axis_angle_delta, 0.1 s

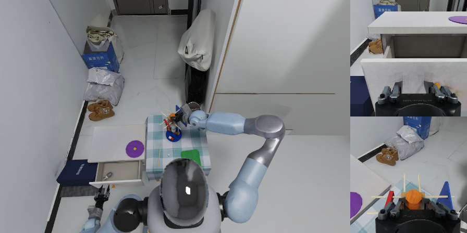R 593 18 277, 54 45 -71, 64 -77 -1, 32. L 240 536 -72, 90 -1 -44, -1 -100 0, 46. Camera -81 20 1327, 54 -1 -84, -5 -100 -2

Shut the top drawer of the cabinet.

right position: 0.0 0.0 0.0; rotation: 0.38 -0.61 -0.69 0.1; gripper: 0.0
left position: 3.8 0.1 0.6; rotation: 0.06 -1.00 0.05 1.0; gripper: 4.6
